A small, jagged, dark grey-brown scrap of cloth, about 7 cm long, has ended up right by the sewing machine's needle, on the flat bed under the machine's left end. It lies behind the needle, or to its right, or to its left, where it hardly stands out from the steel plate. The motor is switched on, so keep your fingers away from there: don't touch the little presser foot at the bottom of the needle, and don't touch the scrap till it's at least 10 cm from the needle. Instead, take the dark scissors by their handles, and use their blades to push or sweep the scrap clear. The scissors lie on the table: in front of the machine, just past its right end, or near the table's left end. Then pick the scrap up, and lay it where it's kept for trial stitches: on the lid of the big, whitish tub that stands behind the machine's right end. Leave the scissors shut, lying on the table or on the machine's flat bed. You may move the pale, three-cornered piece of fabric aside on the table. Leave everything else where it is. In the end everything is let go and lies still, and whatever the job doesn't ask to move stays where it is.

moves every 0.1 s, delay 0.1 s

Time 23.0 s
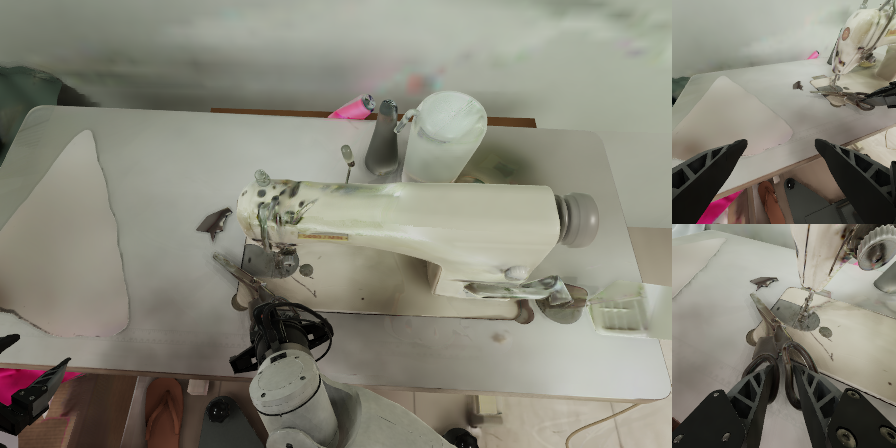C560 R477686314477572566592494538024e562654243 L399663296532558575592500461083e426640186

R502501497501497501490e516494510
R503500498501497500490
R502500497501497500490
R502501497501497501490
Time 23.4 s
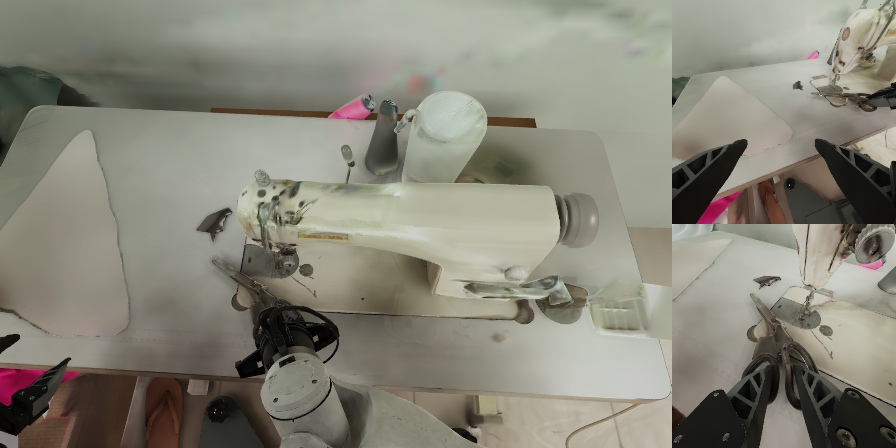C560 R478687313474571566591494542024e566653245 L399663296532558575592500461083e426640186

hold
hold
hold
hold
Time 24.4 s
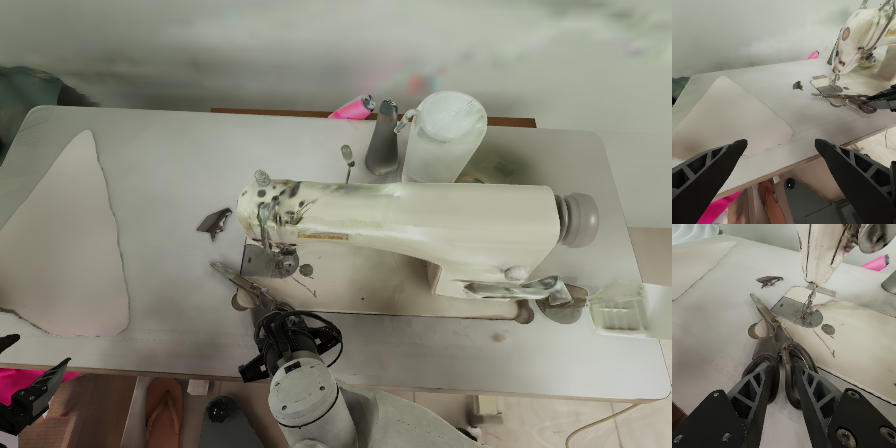C560 R478689313472569566590495543024e569652245 L399663296532558575592500461083e426640186

R501503500500500500509
R501502500500500500507
R501503500
R501503499
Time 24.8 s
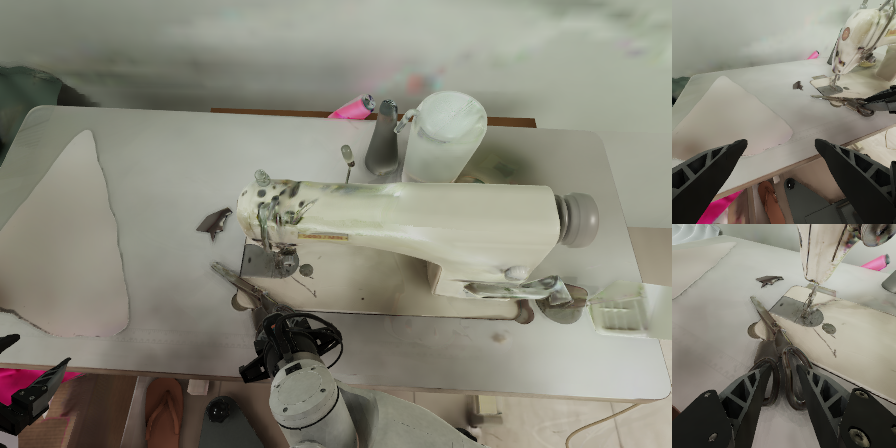C560 R477689313471569567590495543032e569652245 L399663296532558575592500461083e426640186

R502503499
R505490495
R508476491500499500500
R521469491500494501500e533486504
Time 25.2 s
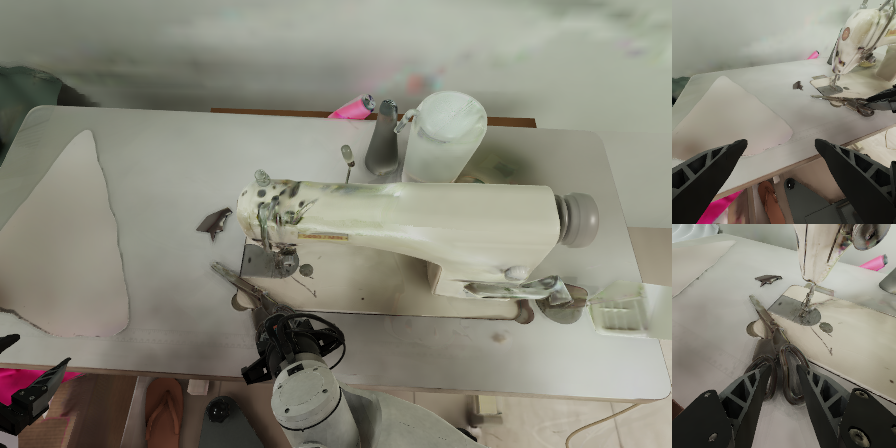C560 R479685311472569566590495544032e574650245 L399663296532558575592500461083e426640186

R536471492500489501500e555473507
R545469496502488499500
R543469495501488500500
R537473496501490500500
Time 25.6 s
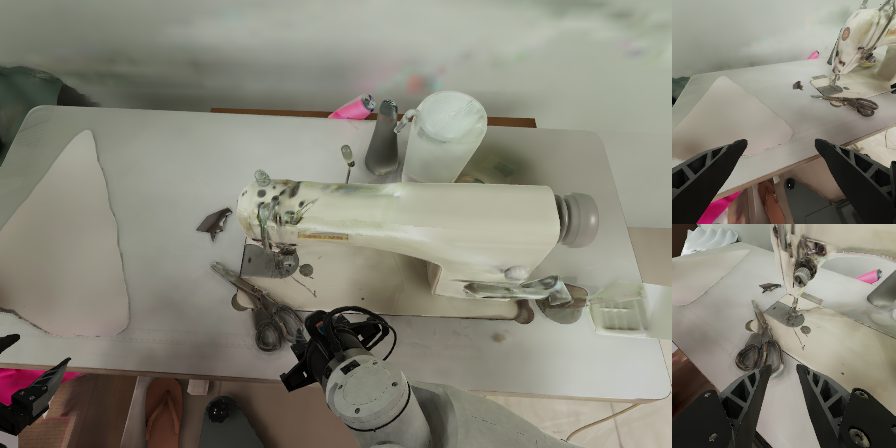C560 R495674308460570560581496558032e592640245 L399663296532558575592500461083e426640186

R534477498502492499500e544454498
R517487498501495500500e525470501
R507494501
R499499499
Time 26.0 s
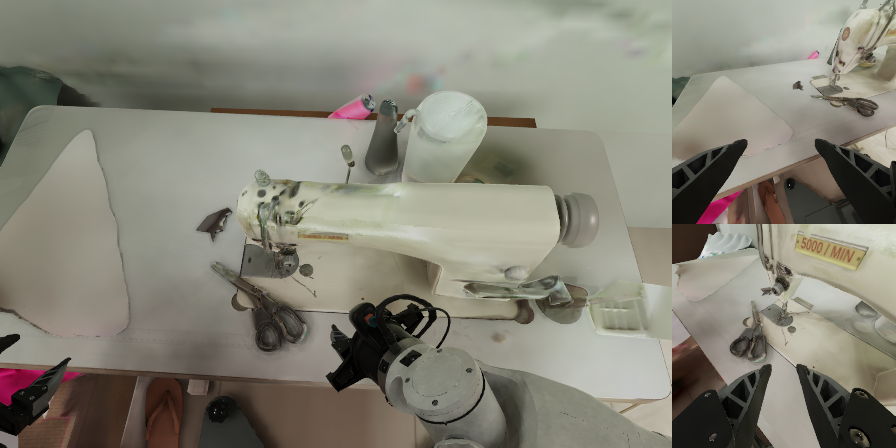C560 R503668307456569558577495564032e605628244 L399663296532558575592500461083e426640186

hold
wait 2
L501501504e499501502
L506504514501500498500e498505508
L512509529502499495500e496510516
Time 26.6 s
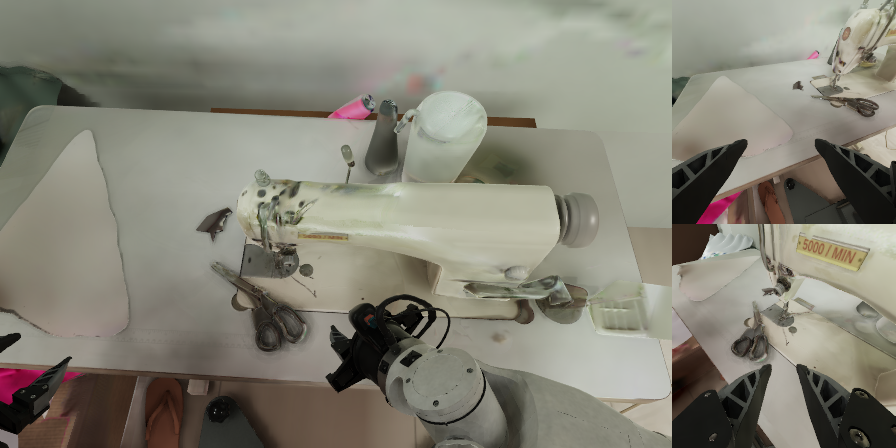C560 R503668307456569558577495564032e605628244 L400663298532557575592500461083e426642189

L519513542503499493500e495514524
L527515552503500492500e493516532
L535517558502501493500e492516538
L541519561500502494500e491515542
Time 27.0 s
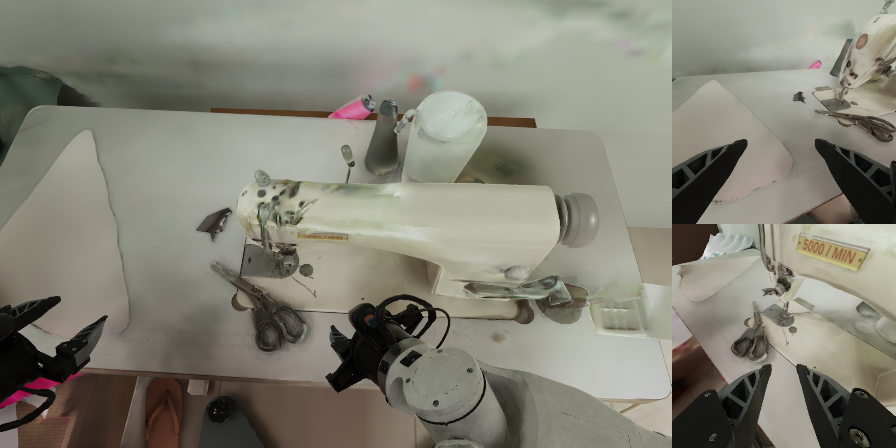C560 R503668307456569558577495564032e605628244 L408669316536552577592493462083e424646198

L545519560499503496500e491512545
L546519558498503499500e491509546
L546519552496503502500e492506546
L542518546496503504500e492503544
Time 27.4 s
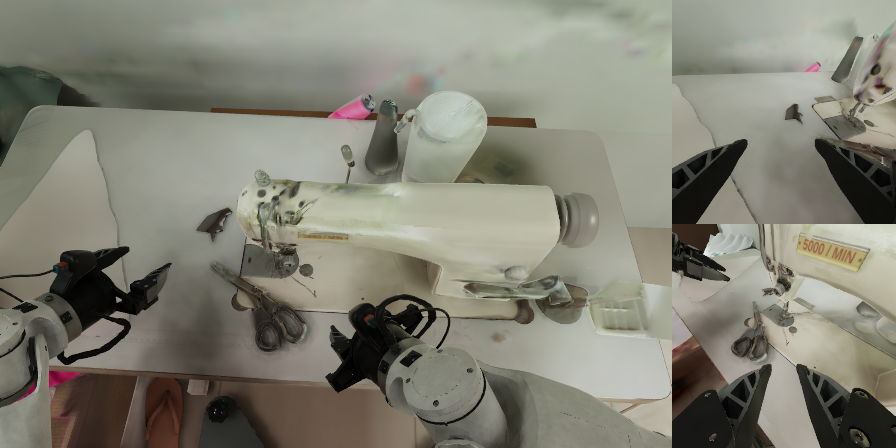C560 R503668307456569558577495564032e605628244 L428678342540554574591490459083e419650217

L536517539497503507500e493499540
L528516531496503508500e494497535
L521513523497502508500e495496529
L512509517498501507500e496496521
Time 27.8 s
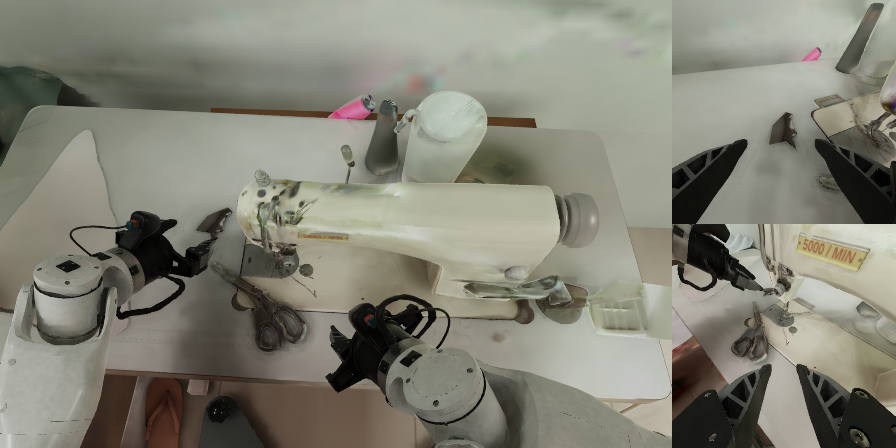C560 R503668307456569558577495564032e605628244 L440684356536561571590498456083e417650231

L508506509499501504500e498498512
L502502505e499499505
hold
hold
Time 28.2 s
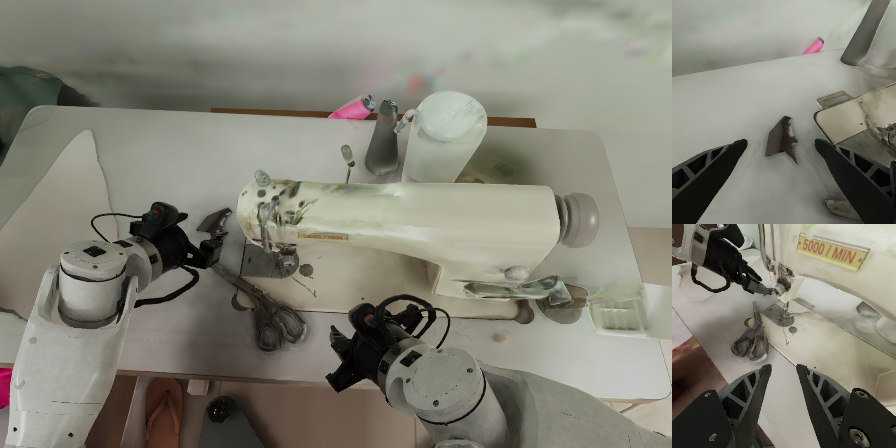C560 R503668307456569558577495564032e605628244 L442686358535563570590500455083e416650235

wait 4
L501500501500500500488
L501502502500501500488
L502503502500501500493
L502503502
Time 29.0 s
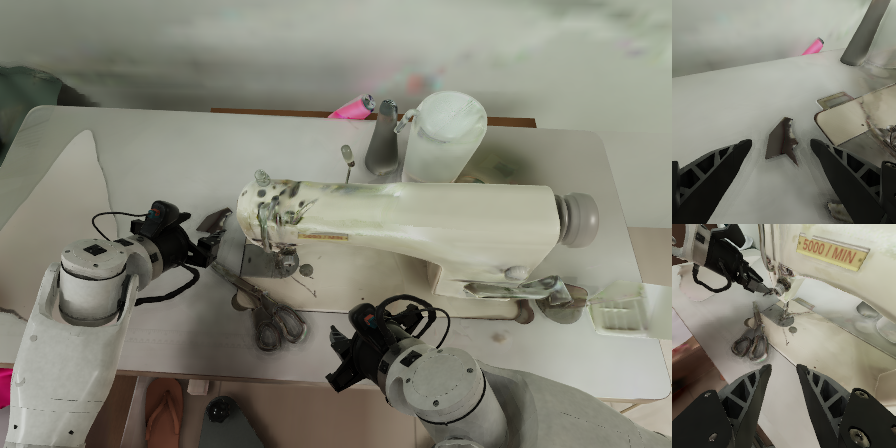C560 R503668307456569558577495564032e605628244 L442686359535563569589500455071e416650236

L502502502
L502502503500501500490
L502503503500501500490
L502504503500501500495
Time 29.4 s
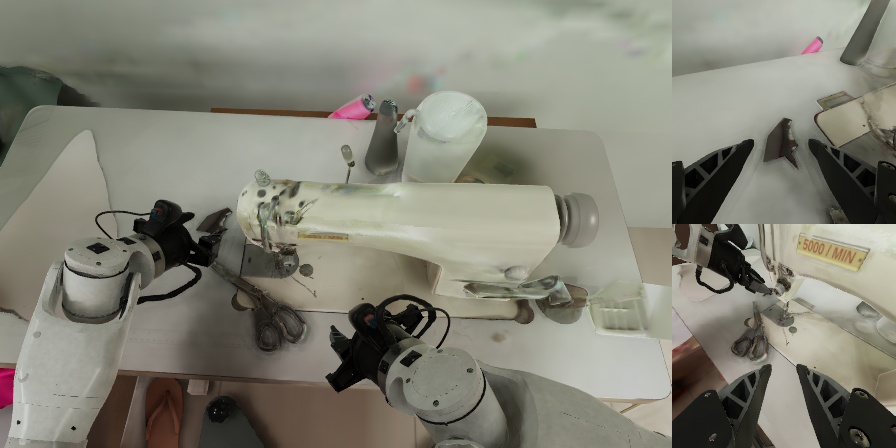C560 R503668307456569558577495564032e605628244 L443687360536563569589500454062e416650237

L502504502
L501502501
L501502501
L501504502500501500500
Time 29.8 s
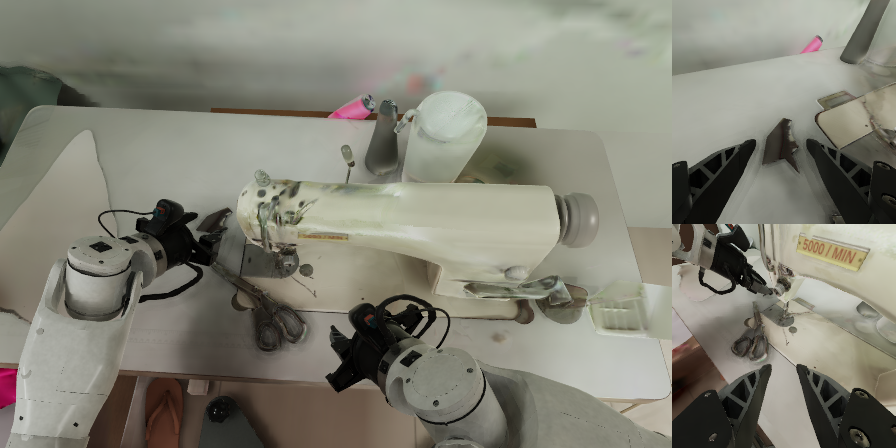C560 R503668307456569558577495564032e605628244 L443688361536563569589500453062e416649238

L502505502
L501504501
L501503501
L501504500
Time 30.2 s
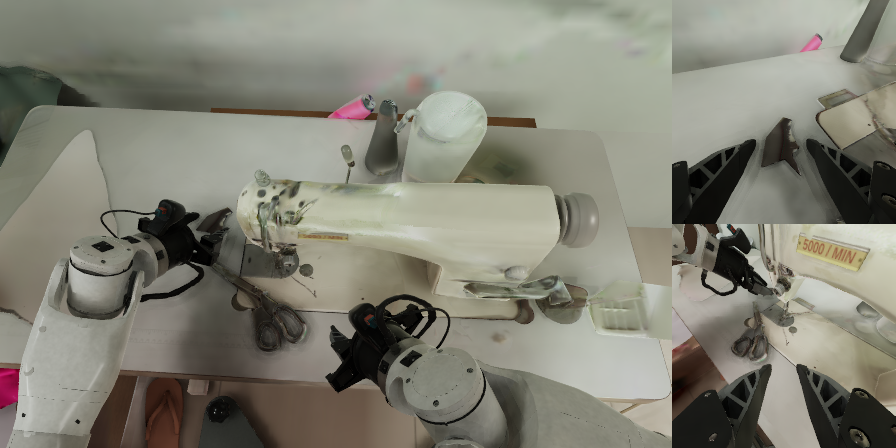C560 R503668307456569558577495564032e605628244 L443689361537563569588500453062e416649238

L500504500
L500504500
L500505500
L501505500
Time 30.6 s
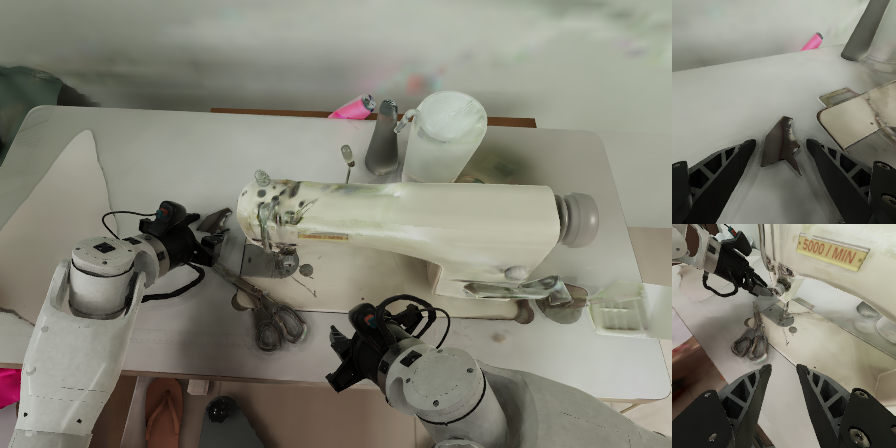C560 R503668307456569558577495564032e605628244 L443691361537563569588500453062e417650238

L500504500
L500505499
L500504499
L500500500
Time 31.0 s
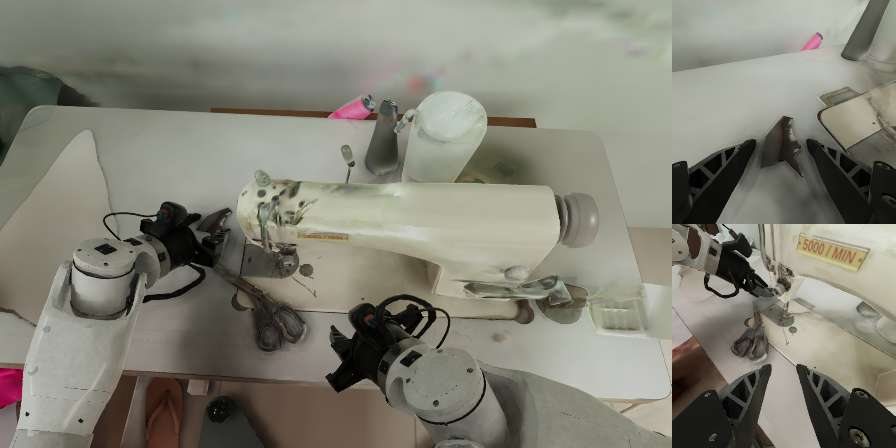C560 R503668307456569558577495564032e605628244 L444691362537562569588500452062e417650238

L500500500500500500500
hold
hold
hold
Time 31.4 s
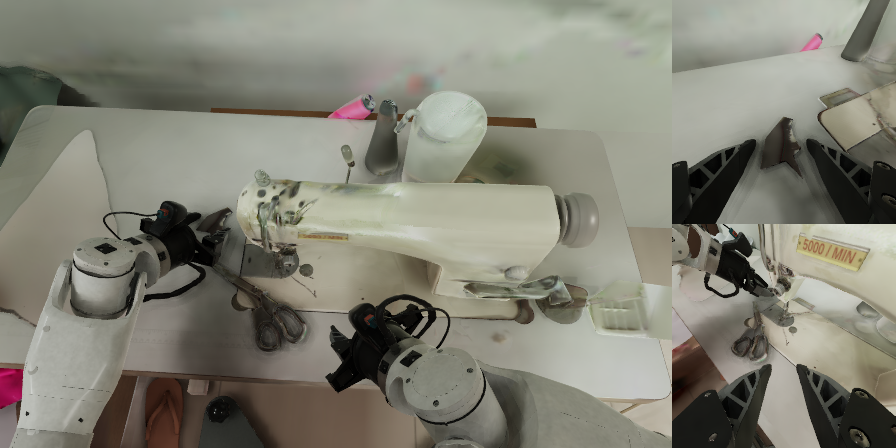C560 R503668307456569558577495564032e605628244 L444691362537562569588500452062e417650239

hold
L499502498
L499502497498500501500
L499501498498500501460
L499500499499500501460
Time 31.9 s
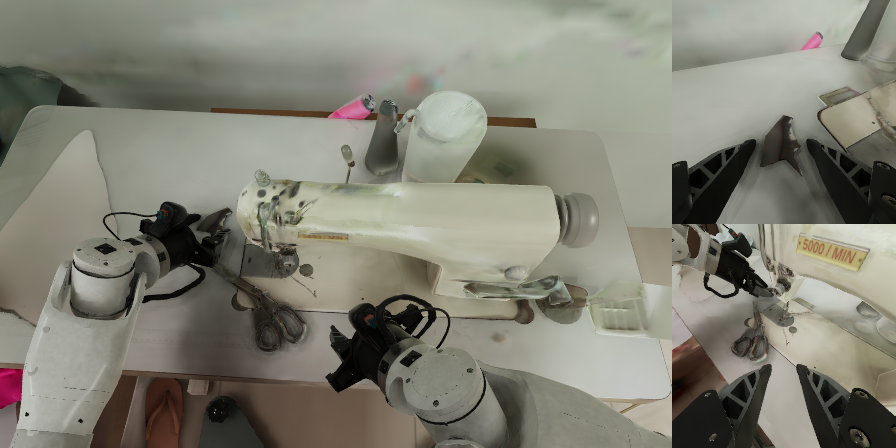C560 R503668307456569558577495564032e605628244 L444691361537563568588500452049e417650238

L499501500500500500460
L499501500500500500460
L499501500500500500460
L499500500500500500460
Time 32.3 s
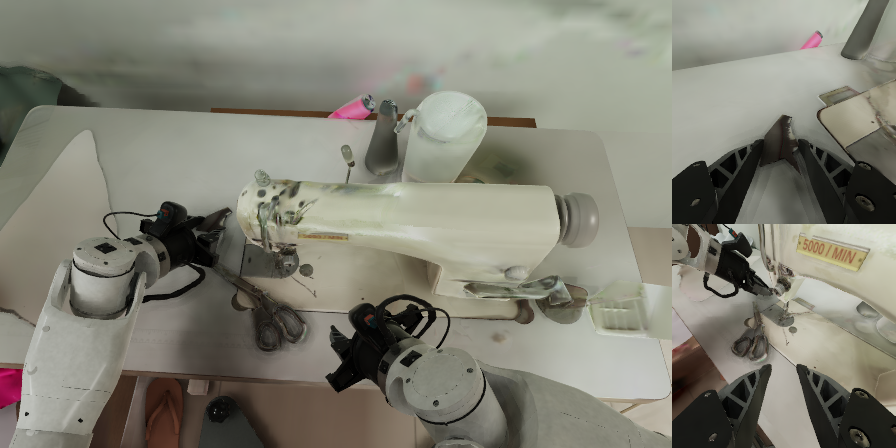C560 R503668307456569558577495564032e605628244 L444691362537563568588500452042e416649239

L500485504
L502470507499501500490
L507457524500503501490
L510455538500504501490
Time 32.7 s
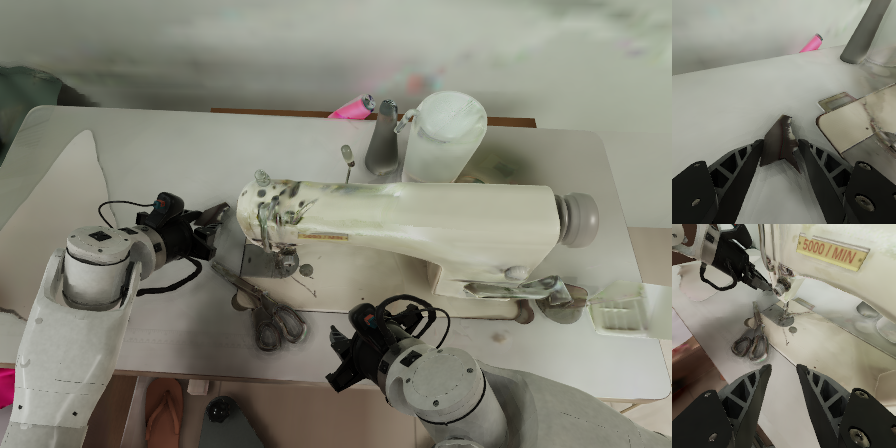C560 R503668307456569558577495564032e605628244 L444683365538565566587499451042e415647245

L511457544500504501490
L509460543499504501490
L509466537499504501490
L506470533499503501490
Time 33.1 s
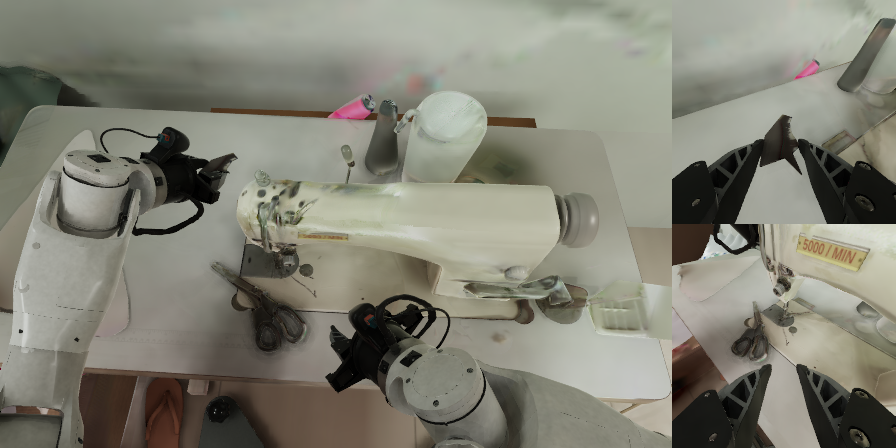C560 R503668307456569558577495564032e605628244 L448666382541566563584500446042e415639262

L504485518
L502493507
L502501499
L502500500
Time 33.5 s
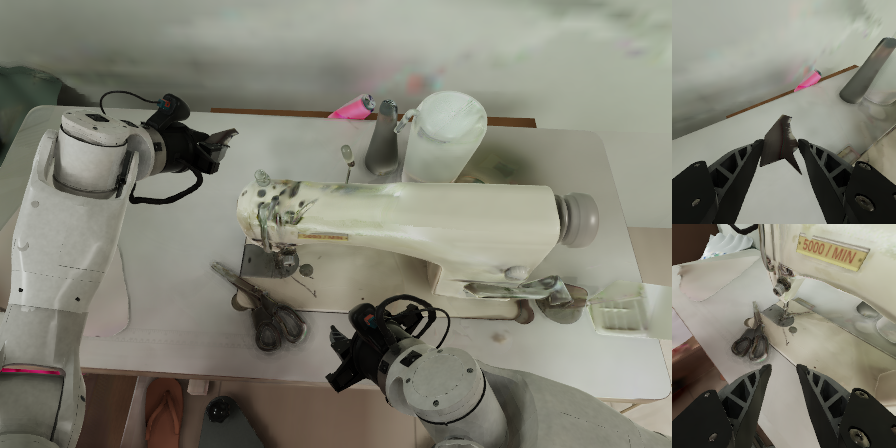C560 R503668307456569558577495564032e605628244 L448663386541567562584500445042e416635269

L502499500
L502499500
L502499500
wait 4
L504499501e500499502
L515495504501502498490e503497506
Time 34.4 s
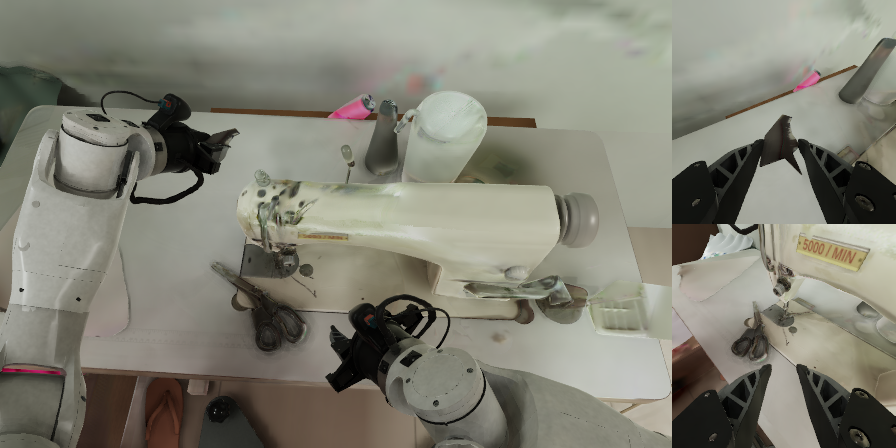C560 R503668307456569558577495564032e605628244 L449663386541567562583500445041e417634270

L530489509501503496490e507494512
L543484513501503495490e511490518
L555481514501504495490e514487521
L561478514501505495490e517484524
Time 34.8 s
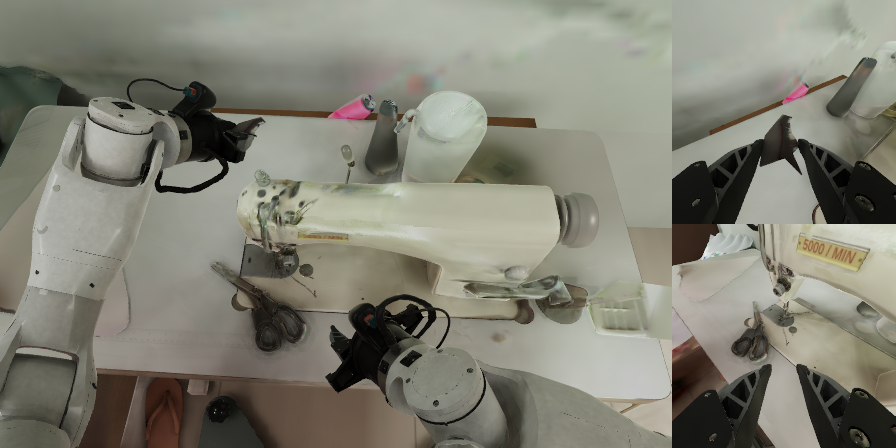C560 R503668307456569558577495564032e605628244 L466657391549563561580495441041e421631276

L565475513501504495490e519480526
L564473511500503496490e520477526
L562474508500503498490e521473526
L557474507500502500490e521470524
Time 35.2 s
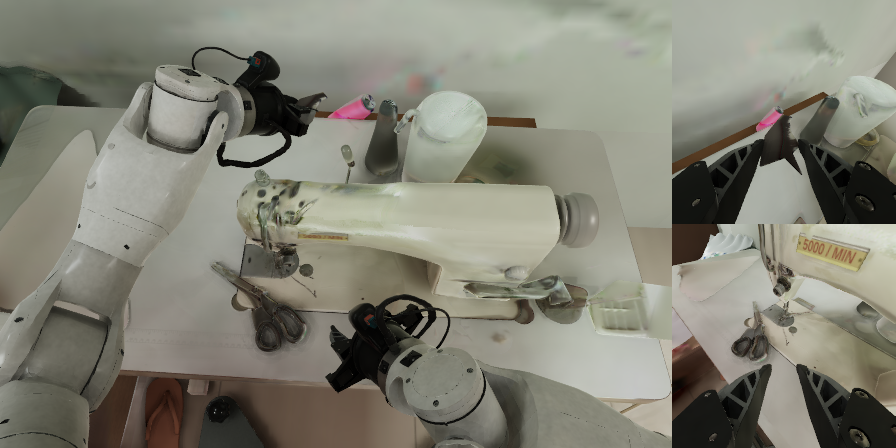C560 R503668307456569558577495564032e605628244 L494647395556559558576490436041e428622286

L550476506500501502490e521468522
L542477505500500503490e521467520
L533480505500499504490e519468516
L525482505500498505490e518470513
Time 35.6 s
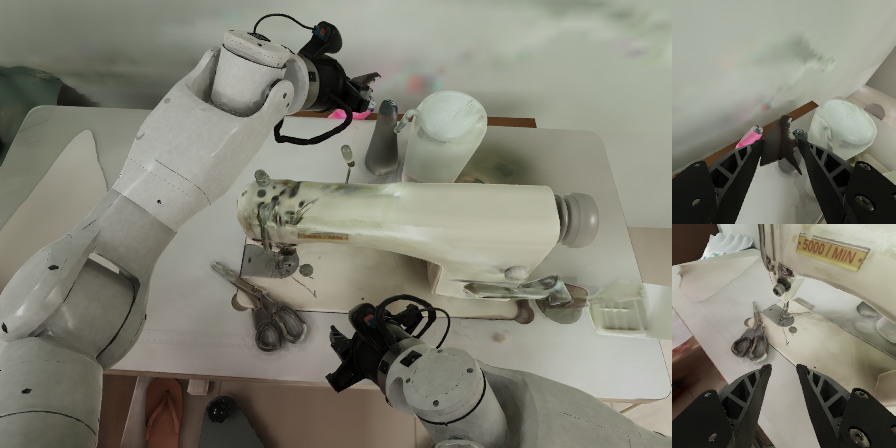C560 R503668307456569558577495564032e605628244 L513638397554561557576492436041e436610294

L517484506500497506490e516473510
L510487505500497505490e513477507
L505490504501497504490e508483504
L501494504501498503490e504490502
